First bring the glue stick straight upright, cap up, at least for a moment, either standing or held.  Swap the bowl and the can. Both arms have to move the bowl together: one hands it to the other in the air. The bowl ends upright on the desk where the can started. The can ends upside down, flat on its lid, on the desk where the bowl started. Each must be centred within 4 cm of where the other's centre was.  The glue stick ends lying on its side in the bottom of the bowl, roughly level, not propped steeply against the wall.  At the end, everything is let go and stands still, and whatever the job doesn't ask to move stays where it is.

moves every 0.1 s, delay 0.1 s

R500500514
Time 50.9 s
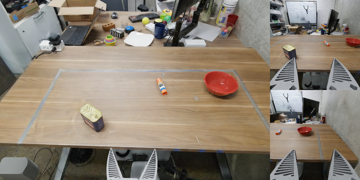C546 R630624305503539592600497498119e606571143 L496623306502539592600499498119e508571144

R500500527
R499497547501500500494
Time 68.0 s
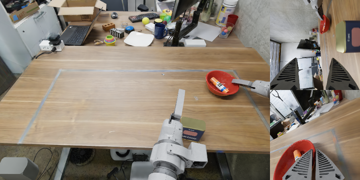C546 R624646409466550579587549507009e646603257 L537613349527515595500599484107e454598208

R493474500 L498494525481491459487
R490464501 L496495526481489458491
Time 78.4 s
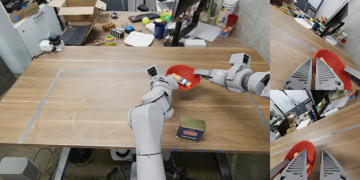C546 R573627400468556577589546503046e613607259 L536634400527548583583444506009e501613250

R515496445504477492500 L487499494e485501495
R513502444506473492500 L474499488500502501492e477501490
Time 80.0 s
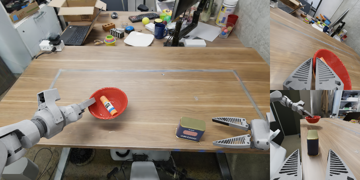C546 R571642333411538525527500596094e668599228 L450634363538550578586449491009e443584217

L462511483
Re496503501 L472510488499501501492
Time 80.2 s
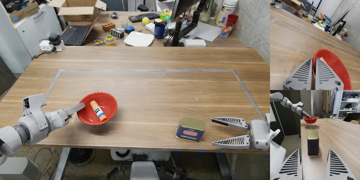C546 R571642333411537525527500596094e667600228 L440637359539551577586450490009e440579216

Re496503501 L487506494
L495502498
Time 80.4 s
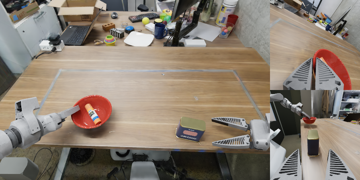C546 R571642333411537525527499596094e667600228 L436638357539552576586450489009e439577217

hold
hold
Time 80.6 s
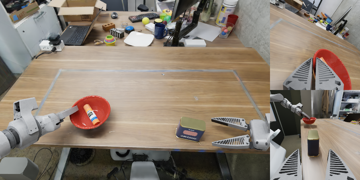C546 R571642333411537525527499596094e667600228 L435638357539552576586450490009e439576217

R492502502 L500507499500499499492
R484503504 L500513498499498497492
R475502505 L500519497498498496492
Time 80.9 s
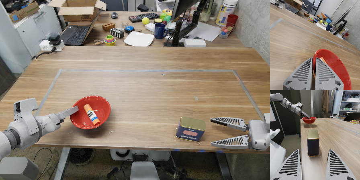C546 R569643334411538525527500596094e666601229 L435640357539552576586450490009e439577217

R470502506 L500520497498497496492
R472500506 L500515498499498498492
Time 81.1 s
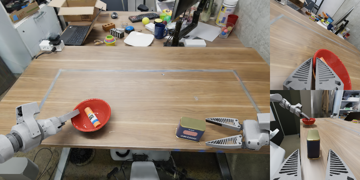C546 R564645335411538525527500596094e664603230 L435644356539552576585447492009e440578217

R475499506 L500513499
R481499504 L499507500500500500538
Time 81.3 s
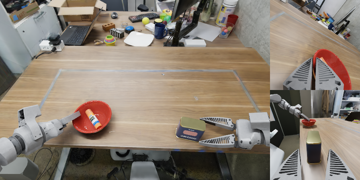C546 R559645336411538525527500596094e661604232 L436647355539552576584446494009e440579217

R486498503 L500502500500500500538
R493499502500499500460 L499500500500500500528
